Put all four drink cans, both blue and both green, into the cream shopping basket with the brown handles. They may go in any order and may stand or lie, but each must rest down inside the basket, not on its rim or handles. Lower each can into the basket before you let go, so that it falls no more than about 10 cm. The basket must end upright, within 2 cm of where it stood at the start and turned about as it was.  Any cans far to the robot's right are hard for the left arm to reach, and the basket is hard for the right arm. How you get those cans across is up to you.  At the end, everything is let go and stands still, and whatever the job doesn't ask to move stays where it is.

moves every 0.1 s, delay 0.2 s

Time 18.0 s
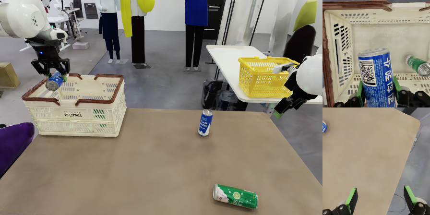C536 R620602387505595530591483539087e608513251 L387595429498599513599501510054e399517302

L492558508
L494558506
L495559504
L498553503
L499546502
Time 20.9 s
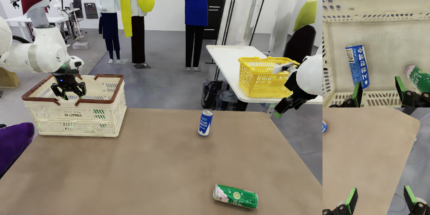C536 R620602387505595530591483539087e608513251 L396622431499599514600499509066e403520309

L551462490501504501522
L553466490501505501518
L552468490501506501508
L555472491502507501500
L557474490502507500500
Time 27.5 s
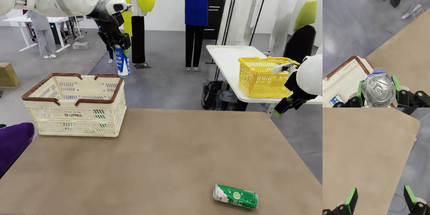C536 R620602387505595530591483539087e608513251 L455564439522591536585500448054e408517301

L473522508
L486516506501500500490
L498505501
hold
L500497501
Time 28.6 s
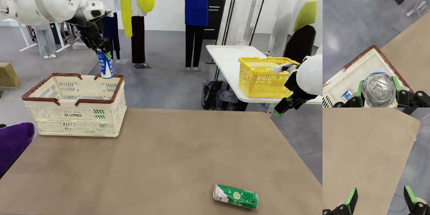C536 R620602387505595530591483539087e608513251 L438570443522591536585500448054e405517301

L488547504
L488557504
L489557504
L492558503
L494559503
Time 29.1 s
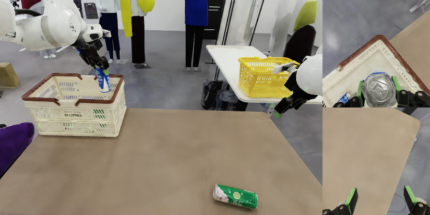C536 R620602387505595530591483539087e608513251 L432592445521591535585500448054e406518304

L497552502
L499545502
L500532501
L500524501
L500514501
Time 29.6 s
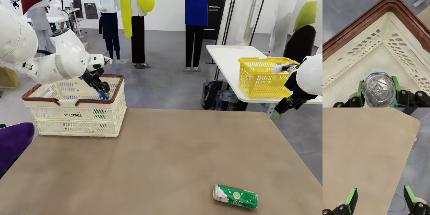C536 R620602387505595530591483539087e608513251 L429621446521591535585500448054e408521312

L501510500
L501505500501499499514
L501501500501499499513
L500499500500500499513
L500500499499500500506
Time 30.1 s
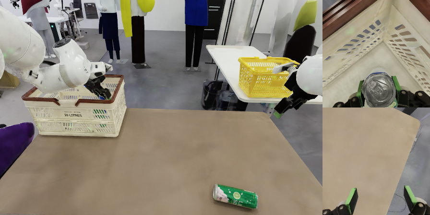C536 R620602387505595530591483539087e608513251 L429627446521591536586500448054e410523315

hold
hold
hold
hold
hold
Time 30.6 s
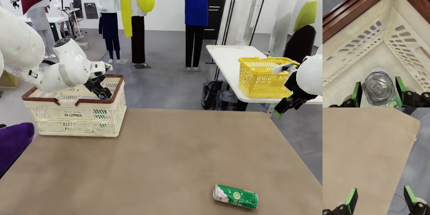C536 R620602387505595530591483539087e608513251 L429627446521591536586500448066e409523314

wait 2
L501491500
L501482500
L502460497
L503447495
L509439489500500500521
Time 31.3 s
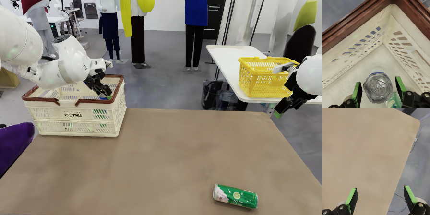C536 R620602387505595530591483539087e608513251 L429624446521591536586500449066e409522314

L514442485500500500521
L525454476500500500518
L532463470499500500508
L542485463499504501500
L545500459499507501500
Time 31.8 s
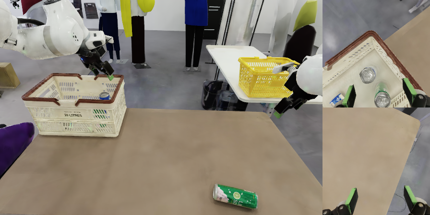C536 R620602387505595530591483539087e608513251 L438592438522591536586500448088e405516299

L547511457498509501500
L546510459499511501500
L545510459498513501500
L545512458498514502500
L546513458498515502500
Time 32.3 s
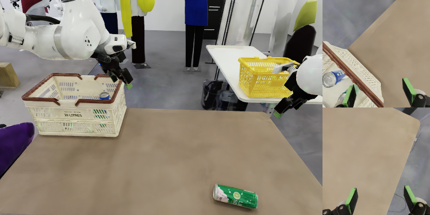C536 R620602387505595530591483539087e608513251 L463593417525592529576500435087e404514289

L547513458498516502500
L545514459498516503500
L545514460498517503500
L546515460498518503500
L546515460497518503500
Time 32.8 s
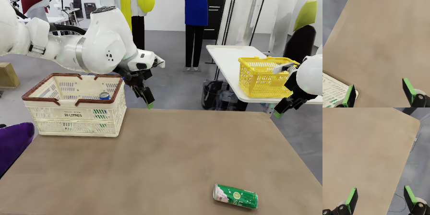C536 R620602387505595530591483539087e608513251 L486600397527594519556501417087e405513286

L546515460498518503500
L546515461498518503500
L545517461499517503500
L546517462499517504500
L546517461500517504500
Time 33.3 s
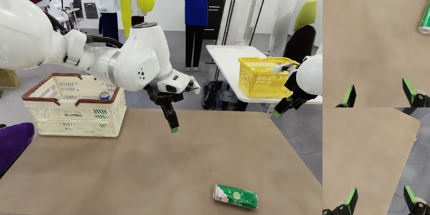C536 R620602387505595530591483539087e608513251 L513609372524597506521500402087e414515289

L546518462500516504500
L544518462500515503500
L545519462500514503500
L545519463500513503500
L546519463500512503500
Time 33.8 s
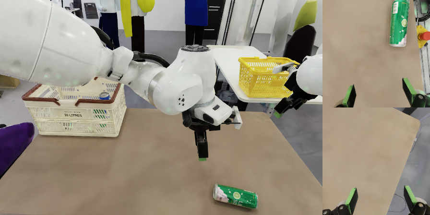C536 R620602387505595530591483539087e608513251 L537619351518598499491500400087e427519294

L542518466500510502500
L538516469500508502500
L525511479500504501500
L517506487
L506501496
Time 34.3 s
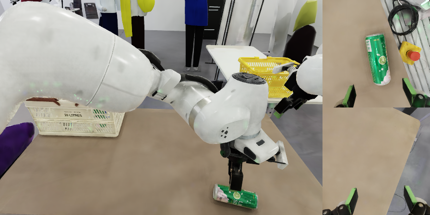C536 R620602387505595530591483539087e608513251 L558628333514599496473500404087e441527297

L502500499
hold
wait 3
L501509500
L501518500500499500500
L503528501500498500500
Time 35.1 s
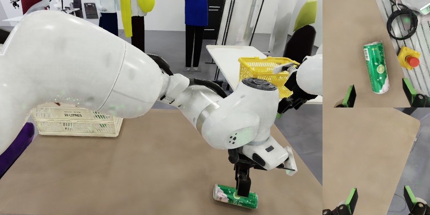C536 R620602387505595530591483539087e608513251 L562631330513599496472500404087e445529298

L504531501501498500500
L504524501
L503518500
L502514500
L502515500
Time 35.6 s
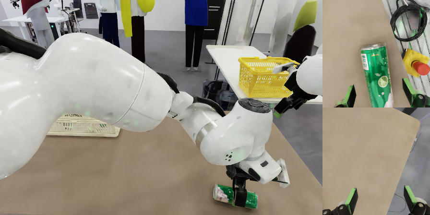C536 R620602387505595530591483539087e608513251 L563644330513599496474500403087e449533300

L503514499
L502511500
L502506501500499500460
L501503501500499500460
L501501500500500499460
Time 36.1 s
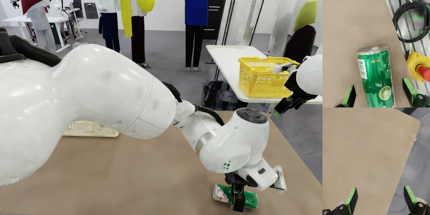C536 R620602387505595530591483539087e608513251 L563650330513599496474500403086e451536301

L501500500500500499460
L500500500500500500460
L500499500500500500460
L500499500500500500460
L498490501500500500460
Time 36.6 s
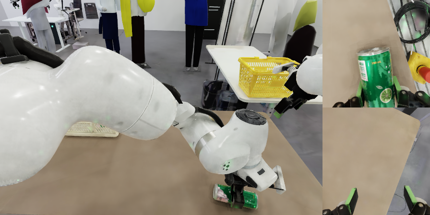C536 R620602387505595530591483539087e608513251 L564651330513599497475500403054e452536301

L496481502
L482463511500497500490
L469454519500494500490
L456454527500491500490
L454460526499490500490
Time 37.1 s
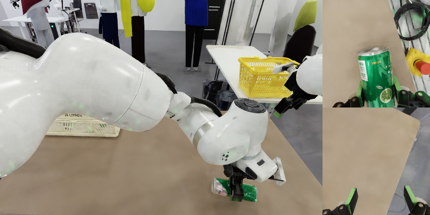C536 R620602387505595530591483539087e608513251 L559641334513599497478500402054e446531299

L453467527499487500490
L452467529500486499490
L451468530500485499490
L450470529499484500490
L450473530499484500490
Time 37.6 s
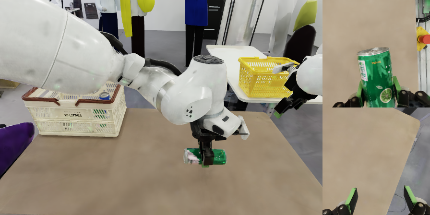C536 R620602387505595530591483539087e608513251 L534621350514599501502500400054e427519293

L450473531500483500490
L449473530500482499490
L450473531500481500490
L449475532500481500490
L449476532500481500490
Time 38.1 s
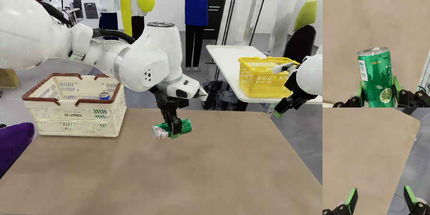C536 R620602387505595530591483539087e608513251 L510608366513599504531500405054e413514287

L449476532500481500490
L449476532500480500490
L450476532500480500490
L450476532500481500490
L449476532500481500490
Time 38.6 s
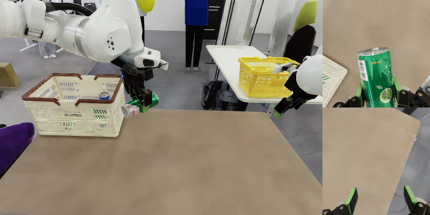C536 R620602387505595530591483539087e608513251 L479595385510599509567500426054e403513283

L449477533500481500490
L449478533500482500490
L450478534500483500490
L449480535500483501490
L449482535500484501490
